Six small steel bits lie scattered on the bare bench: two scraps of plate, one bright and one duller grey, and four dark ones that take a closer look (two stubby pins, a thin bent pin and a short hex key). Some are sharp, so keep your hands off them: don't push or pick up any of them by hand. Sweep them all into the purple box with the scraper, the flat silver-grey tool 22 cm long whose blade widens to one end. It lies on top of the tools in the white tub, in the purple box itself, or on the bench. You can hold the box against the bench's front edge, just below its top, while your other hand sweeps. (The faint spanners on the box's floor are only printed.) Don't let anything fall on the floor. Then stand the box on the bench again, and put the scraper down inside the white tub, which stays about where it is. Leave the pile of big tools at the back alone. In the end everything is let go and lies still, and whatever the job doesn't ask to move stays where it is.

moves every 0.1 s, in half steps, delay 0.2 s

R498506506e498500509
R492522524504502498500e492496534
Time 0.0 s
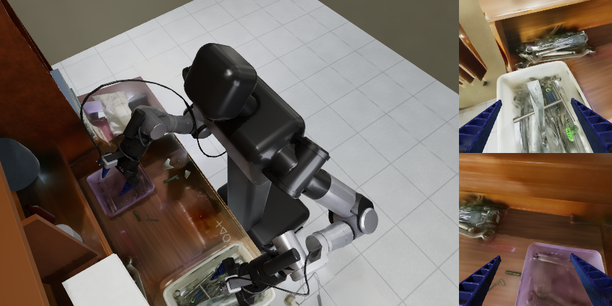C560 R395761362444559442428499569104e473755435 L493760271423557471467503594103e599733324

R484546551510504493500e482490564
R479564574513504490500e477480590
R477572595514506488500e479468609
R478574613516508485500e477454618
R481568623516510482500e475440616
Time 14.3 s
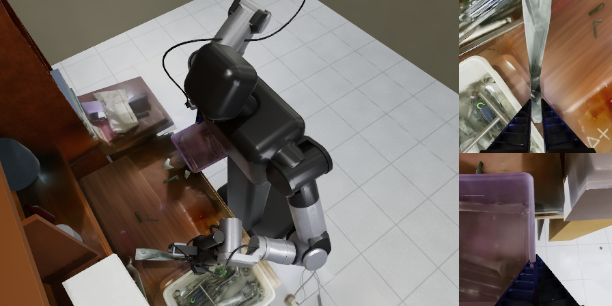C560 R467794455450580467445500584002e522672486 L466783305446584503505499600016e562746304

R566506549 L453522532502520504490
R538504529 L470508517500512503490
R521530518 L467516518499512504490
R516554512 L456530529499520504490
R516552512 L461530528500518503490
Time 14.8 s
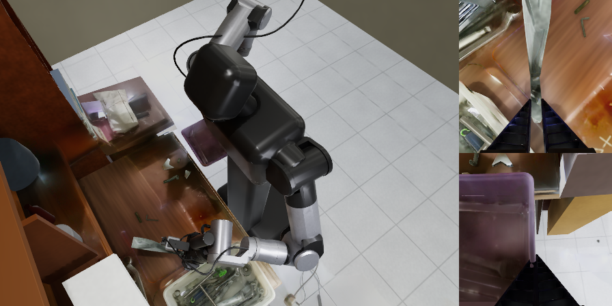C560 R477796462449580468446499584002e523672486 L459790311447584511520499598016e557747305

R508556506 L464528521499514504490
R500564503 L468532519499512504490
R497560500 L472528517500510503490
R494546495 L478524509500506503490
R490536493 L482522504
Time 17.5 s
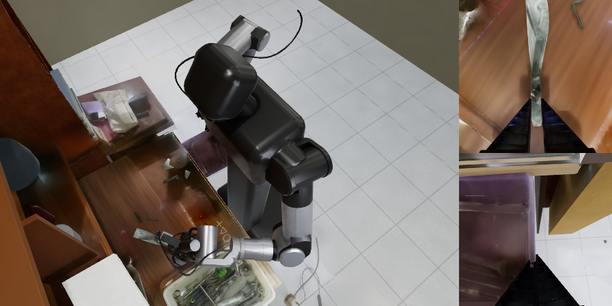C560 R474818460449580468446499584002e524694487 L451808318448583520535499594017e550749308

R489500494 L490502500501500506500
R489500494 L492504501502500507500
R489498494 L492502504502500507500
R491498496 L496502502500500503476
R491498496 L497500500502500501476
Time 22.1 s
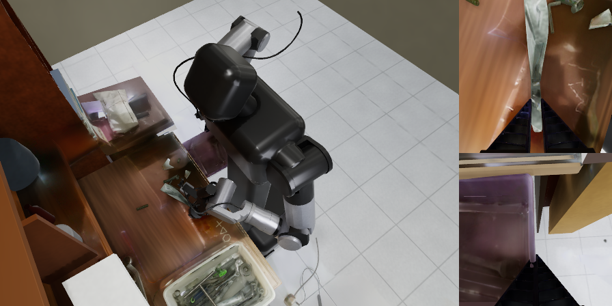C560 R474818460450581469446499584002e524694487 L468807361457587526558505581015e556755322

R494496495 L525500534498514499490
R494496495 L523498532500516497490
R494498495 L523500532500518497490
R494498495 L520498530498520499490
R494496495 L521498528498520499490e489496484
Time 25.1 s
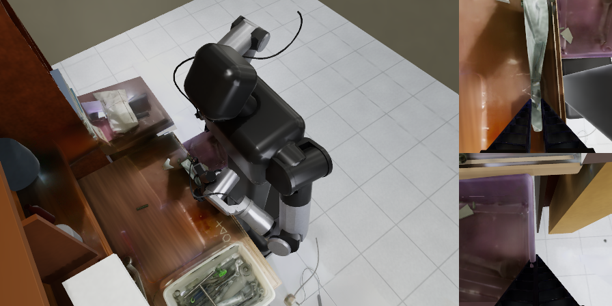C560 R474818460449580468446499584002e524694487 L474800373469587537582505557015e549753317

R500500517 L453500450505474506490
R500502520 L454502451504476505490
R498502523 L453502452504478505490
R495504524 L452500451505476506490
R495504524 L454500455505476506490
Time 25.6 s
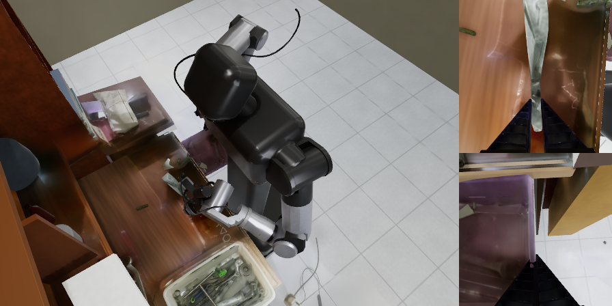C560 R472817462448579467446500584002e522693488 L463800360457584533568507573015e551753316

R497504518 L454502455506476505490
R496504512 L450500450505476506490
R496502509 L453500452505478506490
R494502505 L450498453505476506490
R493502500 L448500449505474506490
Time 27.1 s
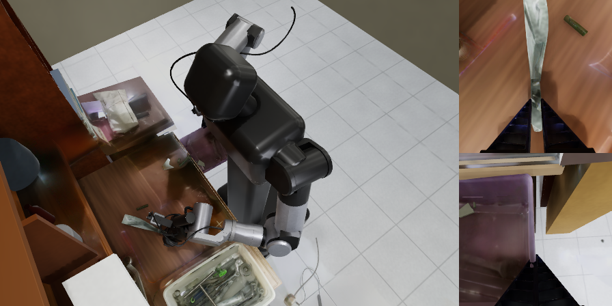C560 R470818465450580469446499584002e519693490 L438806335441579514528504596015e543753318

R494498495 L517500560498500499490e503504510
R492498497 L514500558
R492498497 L515498561
R494498495 L515500556501504498490
R494498495 L515500556501506498490e490500500
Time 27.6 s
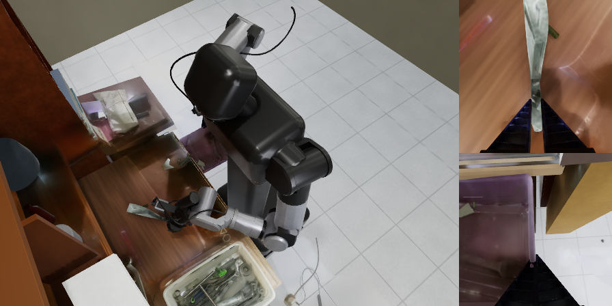C560 R470818465450580469446499584002e519693490 L442806349441580513528505596015e543755322

R492498497 L513500552500506497490e488496493
R492498497 L511498548498510499490
R494498495 L508496549500510500490
R494498495 L510498547498510499490
R492498497 L511500546498514499490e481494488
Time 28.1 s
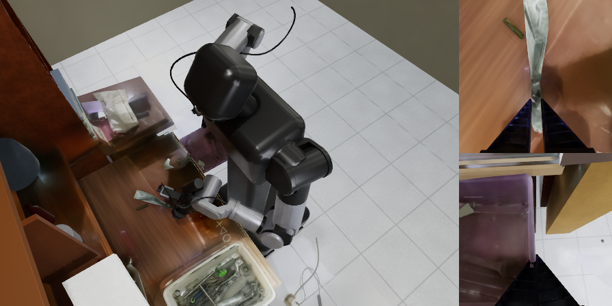C560 R470818465450580469446499584002e519693490 L446807362444581517534504594015e542755323

R494498495 L512498544500516500490e480492480
R494498495 L510498537497518500490
R492498497 L509498542498518499490
R492498497 L510498540498518499490
R494498495 L512500537500520500490e479490482
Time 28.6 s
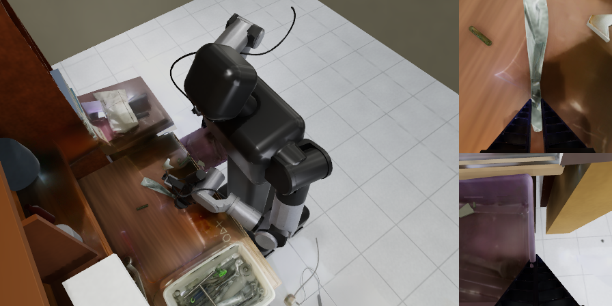C560 R470818465450580469446499584002e519693490 L449807373448582524547504588015e538754322

R494498495 L514500535500522500490e475488476
R494498495 L511500528497522500490
R492498497 L513500532497522500490
R492498497 L513500532498522499490
R494498495 L513498532498522499490
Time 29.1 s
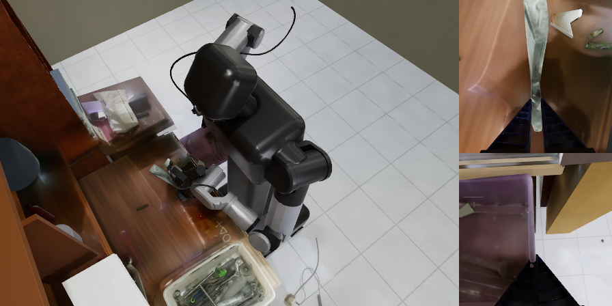C560 R470818465450580469446499584002e519693490 L453807382454583532563504578015e534752319

R494498495 L513498530497522500490e474486485
R494498495 L520500530498522499490e475486484
R492498497 L521502526497522500490
R492498497 L522502527497520500490
R494498495 L524500528498518499490
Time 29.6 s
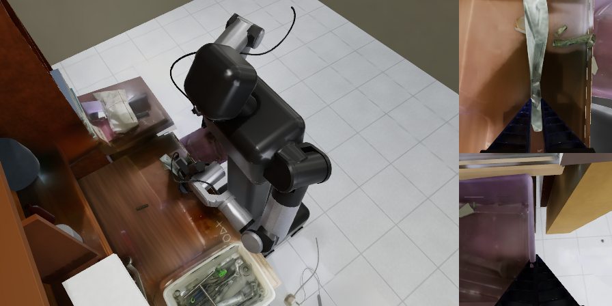C560 R470818465450580469446499584002e519693490 L458807390463584539577504563015e529750317

R494498495 L527498530500518500490
R492498497 L531500528500516500490
R494498495 L536500529498512499490e492496497
R494498495 L535500526497510500490e491496498
R492498497 L521500516499508502490
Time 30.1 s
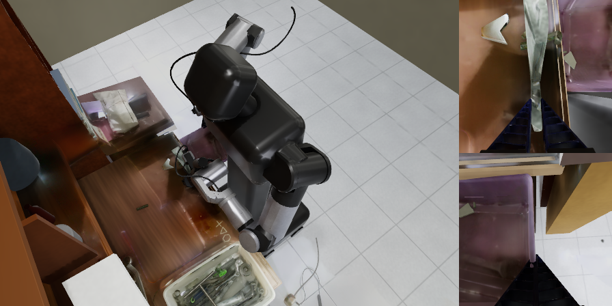C560 R470818465450580469446499584002e519693490 L466807397470585543585504552015e528750317

R492498497 L510500507
R494498495 L503498502
R494498495 L498488499
R494498495 L495480494
R494498495 L490478490
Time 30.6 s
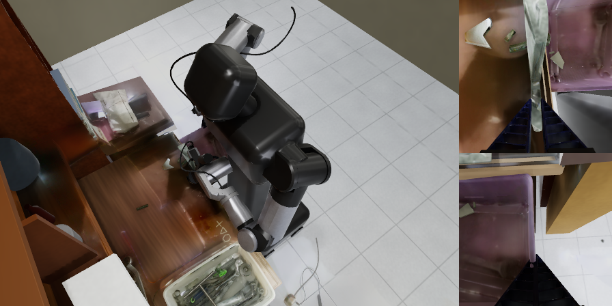C560 R470818465450580469446499584002e519693490 L470806399471585544587504549015e527749317

R492498497 L492482491
R492498497 L493486492e484488488
R494498495 L495488496e481488488
R494498495 L494490498
R494498495 L496490499
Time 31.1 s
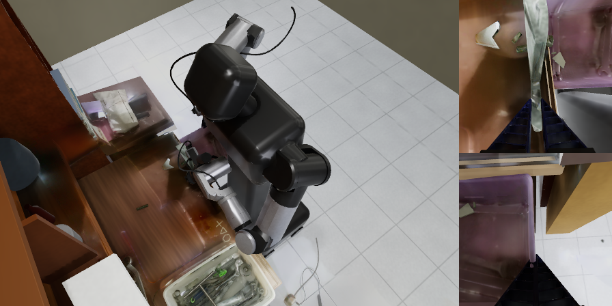C560 R470818465450580469446499584002e519693490 L468802396471585544587504550015e525747315

R494498495 L495490496
R492498497 L495490496
R492498497 L497494498
R494498495
R494498495
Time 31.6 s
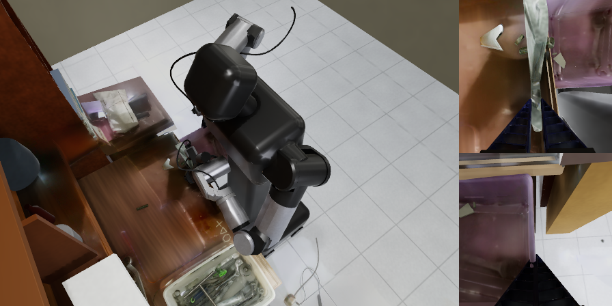C560 R470818465450580469446499584002e519693490 L468800396471585544587504549015e523746313

R492498497
R492498497
R494498495
R494498495
R492498497
R494498495
R494498495
R492498497
R494498495
R494498495
R494498495 L486500472498490499490
R494498495 L473500445498480499490
R494498495 L467502433497478498490
R494498495 L483502462498486499490
R494498495 L482502461500486497490
R492498497 L476502445500482497490
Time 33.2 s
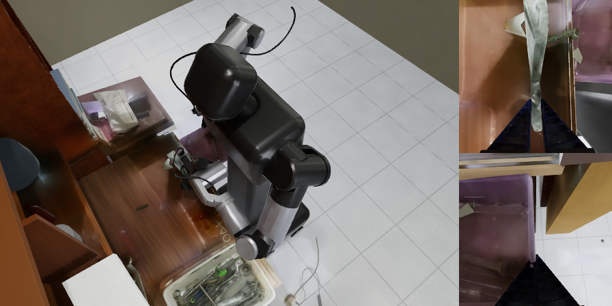C560 R470818465450580469446499584002e519693490 L462800385466586539580505560015e525745309

R494498495 L467502430498476499490
R494498495 L482502461498486499490
R492498497 L482502461500486497490
R494498495 L473502445500480497490
R494498495 L468504429497476498490
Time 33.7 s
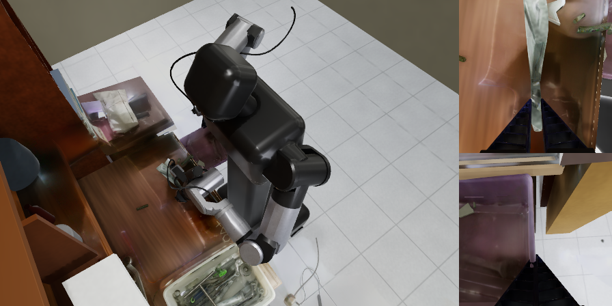C560 R470818465450580469446499584002e519693490 L456800374462587533570503571015e527744306

R494498495 L483502460498486499490
R494498495 L483502460498486499490
R494498495 L473502445500480497490
R494498495 L470504430498478496490
R494498495 L481502456498486499490
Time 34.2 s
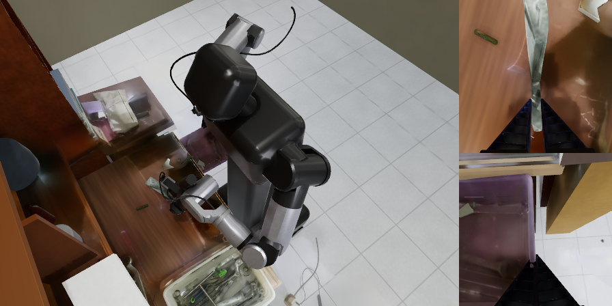C560 R470818465450580469446499584002e519693490 L450800359459587525557503582015e528742304

R492498497 L481502458498486499490e503504502
R494498495 L473502445498480499490e500502503
R494498495 L469504432500476497490
R494498495 L482502457500486497490
R494498495 L480506457498486499490
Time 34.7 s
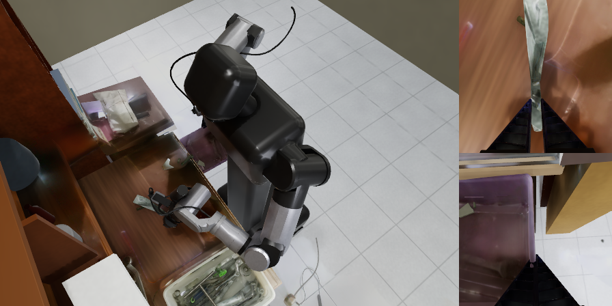C560 R470818465450580469446499584002e519693490 L443800346457588517542503591015e528742303

R494498495 L475512446498482499490
R494498495 L473510445498482499490
R494498495 L486524472498490499490
R494498495 L493540492
R494498495 L509532522
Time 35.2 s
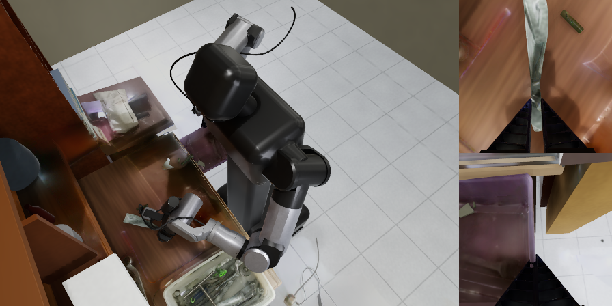C560 R470818465450580469446499584002e519693490 L437803334455589510530504595015e526741303

R494498495 L517514538500496497490
R494498495 L521506556
R494498495 L521504558
R494498495 L523504560
R494498495 L520504557
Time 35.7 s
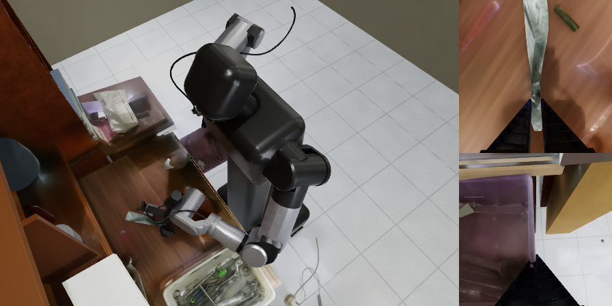C560 R470818465450580469446499584002e519693490 L440806343456589509528504596015e526744307

R494498495 L518504556500504497490
R494498495 L519502554500506497490
R494498495 L518502553501508498490
R494498495 L517504550501510498490
R494498495 L515504546498510499490
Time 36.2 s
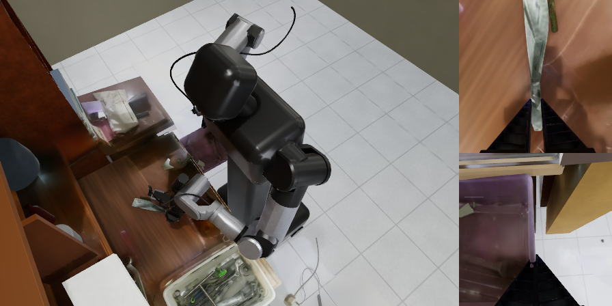C560 R470818465450580469446499584002e519693490 L444806357457590511532504595015e525747313

R494498495 L515502546498512499490
R494498495 L516502545500514497490
R494498495 L516502542500514497490e481492498
R494498495 L516502542498516499490e479488494
R494498495 L514502538498520499490
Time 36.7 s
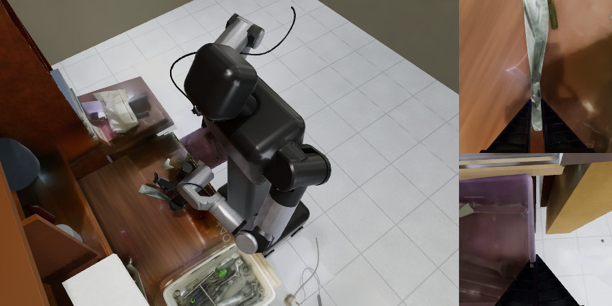C560 R470818465450580469446499584002e519693490 L448807369460590515541504591015e523747316

R494498495 L515502536500520500490
R494498495 L514502535500520500490
R494498495 L515500536498522499490
R494498495 L514500535498522499490
R494498495 L516502532498522499490e479486494
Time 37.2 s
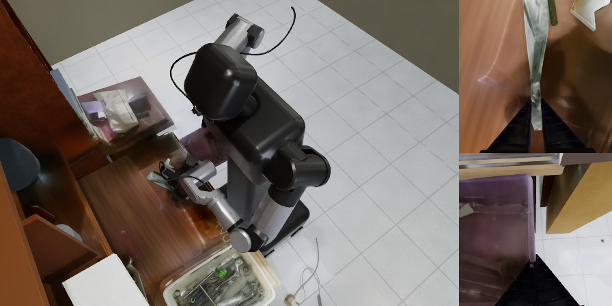C560 R470818465450580469446499584002e519693490 L452807378463591521557504582015e519745316

R494498495 L517502530500522500490e476484492
R494498495 L517502528498524499490
R494498495 L518502529498524499490
R494498495 L520502530498524499490
R494498495 L523502530498524499490
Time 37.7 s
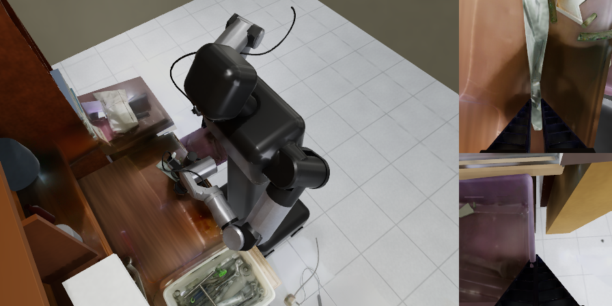C560 R470818465450580469446499584002e519693490 L456807385469591526572505570015e515743316

R494498495 L524502528500522500490
R494498495 L525502526500520500490
R494498495 L530500527498520499490e486488499
R494498495 L533500530498520499490e484488501
R494498495 L534500528500516500490
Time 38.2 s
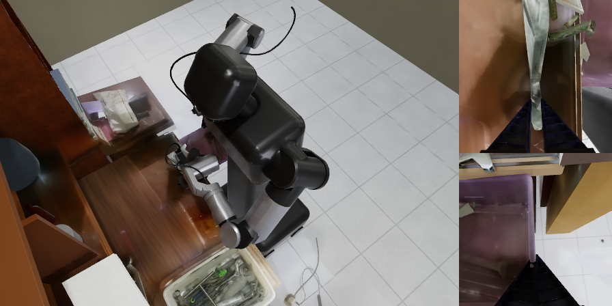C560 R470818465450580469446499584002e519693490 L461807391475592531584505554015e513742317

R494498495 L536502525500514500490
R494498495 L525502516500508500490
R494498495 L511502508
R494498495 L506500505
R495498496 L497472490
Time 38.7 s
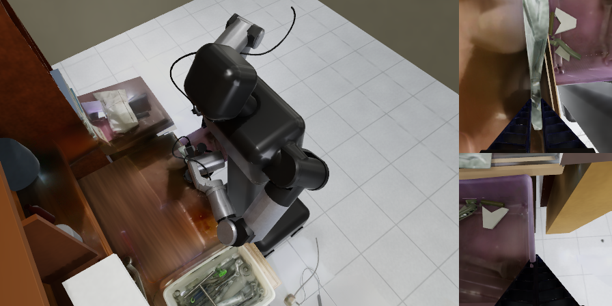C560 R470818465450581469446499584002e519694490 L468807397478592533589505545015e510740317

R495498496 L488446479e477470478
R494498495 L484460485e480476483
R494498495 L492488497
R495498496
R495498496
